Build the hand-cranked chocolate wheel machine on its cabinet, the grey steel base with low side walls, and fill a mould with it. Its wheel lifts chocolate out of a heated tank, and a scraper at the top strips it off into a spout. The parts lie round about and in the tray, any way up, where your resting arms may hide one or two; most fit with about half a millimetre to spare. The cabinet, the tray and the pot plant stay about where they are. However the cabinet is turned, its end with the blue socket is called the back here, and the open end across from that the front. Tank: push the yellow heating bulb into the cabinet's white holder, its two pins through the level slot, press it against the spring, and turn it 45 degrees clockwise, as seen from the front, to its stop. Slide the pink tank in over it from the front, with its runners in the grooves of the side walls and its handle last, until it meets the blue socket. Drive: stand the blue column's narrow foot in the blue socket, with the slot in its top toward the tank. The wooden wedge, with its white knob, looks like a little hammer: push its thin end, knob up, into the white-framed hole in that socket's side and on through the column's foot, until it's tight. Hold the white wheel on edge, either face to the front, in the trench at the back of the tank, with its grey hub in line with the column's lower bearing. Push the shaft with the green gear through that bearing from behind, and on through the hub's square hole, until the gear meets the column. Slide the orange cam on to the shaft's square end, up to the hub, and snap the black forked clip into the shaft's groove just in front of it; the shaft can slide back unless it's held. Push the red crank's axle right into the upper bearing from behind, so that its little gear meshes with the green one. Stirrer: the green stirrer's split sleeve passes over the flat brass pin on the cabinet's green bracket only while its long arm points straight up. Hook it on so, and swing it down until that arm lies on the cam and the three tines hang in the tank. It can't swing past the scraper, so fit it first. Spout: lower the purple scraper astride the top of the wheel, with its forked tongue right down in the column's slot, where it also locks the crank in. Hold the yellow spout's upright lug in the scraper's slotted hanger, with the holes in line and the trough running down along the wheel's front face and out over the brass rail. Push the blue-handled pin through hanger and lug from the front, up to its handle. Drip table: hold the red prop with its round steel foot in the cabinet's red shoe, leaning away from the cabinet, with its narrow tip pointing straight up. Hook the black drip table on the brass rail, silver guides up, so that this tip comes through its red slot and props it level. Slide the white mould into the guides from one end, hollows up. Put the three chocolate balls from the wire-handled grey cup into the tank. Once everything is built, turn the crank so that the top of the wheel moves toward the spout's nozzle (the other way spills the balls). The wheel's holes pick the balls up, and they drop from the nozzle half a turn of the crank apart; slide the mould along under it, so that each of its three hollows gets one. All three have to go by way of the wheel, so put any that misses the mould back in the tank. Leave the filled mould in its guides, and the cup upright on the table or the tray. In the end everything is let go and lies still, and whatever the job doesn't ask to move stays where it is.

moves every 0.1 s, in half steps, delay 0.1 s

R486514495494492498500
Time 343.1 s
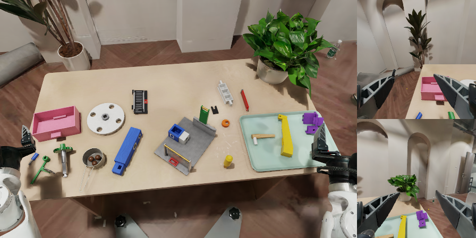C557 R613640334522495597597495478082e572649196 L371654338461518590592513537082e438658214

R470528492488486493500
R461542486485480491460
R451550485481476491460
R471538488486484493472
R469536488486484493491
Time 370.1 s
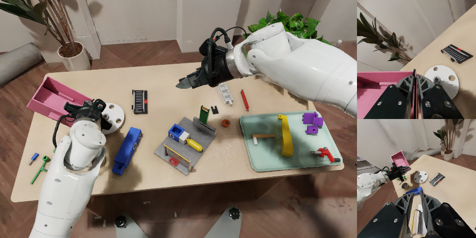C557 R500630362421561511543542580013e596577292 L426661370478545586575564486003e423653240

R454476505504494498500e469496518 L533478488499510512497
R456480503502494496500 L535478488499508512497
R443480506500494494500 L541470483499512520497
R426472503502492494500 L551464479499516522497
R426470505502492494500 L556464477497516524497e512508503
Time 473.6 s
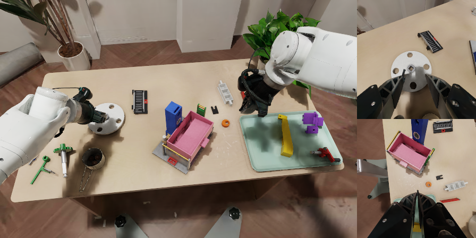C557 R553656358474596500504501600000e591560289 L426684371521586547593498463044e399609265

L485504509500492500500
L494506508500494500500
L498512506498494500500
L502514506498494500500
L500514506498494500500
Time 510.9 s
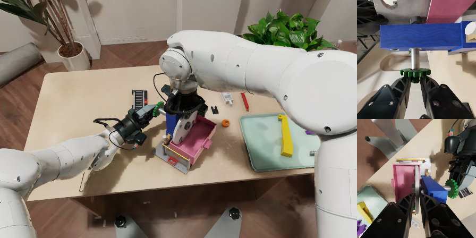C557 R506658355503600501416502555008e553562300 L480672375572500569499600501016e417611284

R494498502 L504502500
R494498502 L502502502
R496498502 L500500498
R496498502 L498500494
L498502494
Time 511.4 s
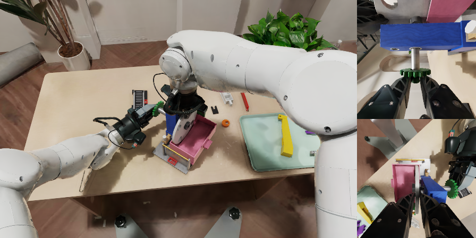C557 R505658355503600501416502555008e553562300 L480672375573500568500600500016e417611284

L502502496
L502502496
L502502496
L502502496
L502502496
L502502496
L502502496
L504502494
L506502494
L508502493
L508504493
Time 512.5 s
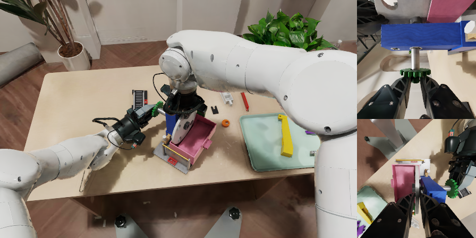C557 R505658355503600501416501555008e553562300 L480672375573500569500600501016e416611284

L510504493
L513504491
L517504487
L519504485
L521504485
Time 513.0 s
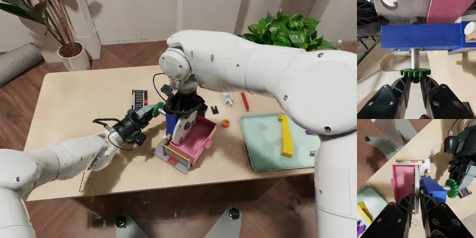C557 R506658355503600501416502555008e553562300 L480672375572499569499600501016e416611284

R496500502 L500500500500500500490
R496500502
R496500502
L504500498
L504500498
L506502496
L508502497
L510502495
L512502495498502498490
L514504493
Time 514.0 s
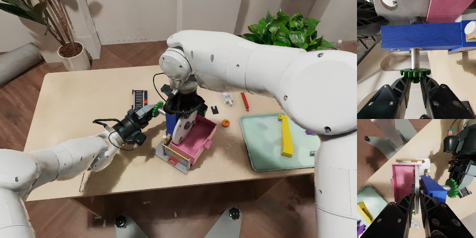C557 R506658355503600501416502555008e553562300 L480672375572499570499600502016e416611284

L516504493498504498490
L516504493
L514502493
L514502493
L514502493
L514502493
L514502493
L514502493
L514502493
L512502495
L508502497
L506502498
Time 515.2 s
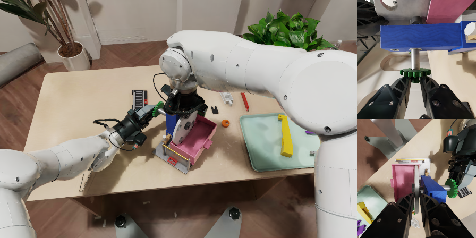C557 R506658355503600501416502555008e553562300 L480672375572499570500600501016e416611284

L504502500
L502502502
L500502502
hold
hold
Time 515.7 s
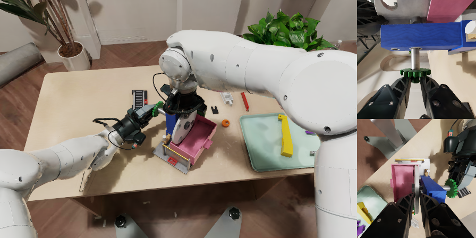C557 R505658355503600502416501555008e553562300 L480672375573499569500600501016e417612284

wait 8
L504502498
L506502496
L506502496
L508502495
L510502495
L510502495
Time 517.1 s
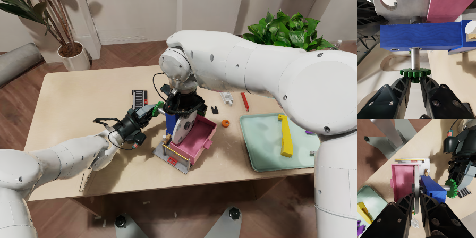C557 R505658355503600502416501555008e553562300 L480672375572499569500600501016e417612284

L515502491
L519502487
L519502487
L500500500500500500490
hold
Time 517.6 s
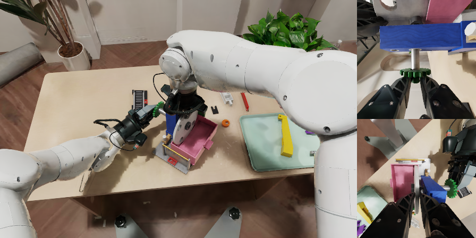C557 R506658355503600501416502555008e553562300 L480672375571499570499600502016e416611284

hold
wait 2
L506500496
L508500497
L510502495
L510502495498504498490
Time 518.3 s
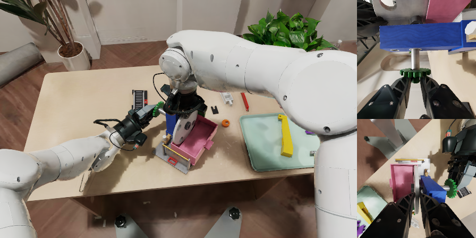C557 R505658355503600502416501555008e553562300 L480672375571499570499600502016e416611284

L512502493
L514502493
L514500493
L514500493
L514502493
L512502493
L512500493
L512500493
L512502493
L512502493
L510500495
L508502497
L506502498
